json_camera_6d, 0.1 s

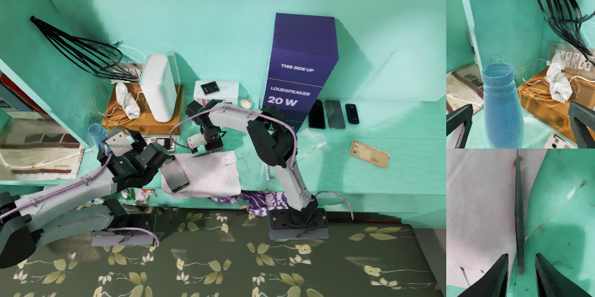R -45 -2 950, -2 47 88, -31 -84 44, 25. L -348 -29 745, -65 -62 43, 75 -58 31, 89. Camera 875, 1 -47 -88
{"right": {"position": [-0.045, -0.002, 0.950], "rotation": [-0.950, 0.266, -0.164, -0.312, -0.842, 0.441], "gripper": 0.025}, "left": {"position": [-0.348, -0.029, 0.745], "rotation": [-0.057, -0.533, -0.844, 0.754, -0.577, 0.313], "gripper": 0.089}}

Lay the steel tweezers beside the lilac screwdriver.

{"right": {"position": [-0.048, 0.007, 0.961], "rotation": [-0.946, 0.280, -0.161, -0.323, -0.836, 0.443], "gripper": 0.025}, "left": {"position": [-0.348, -0.029, 0.745], "rotation": [-0.057, -0.531, -0.845, 0.754, -0.578, 0.312], "gripper": 0.089}}
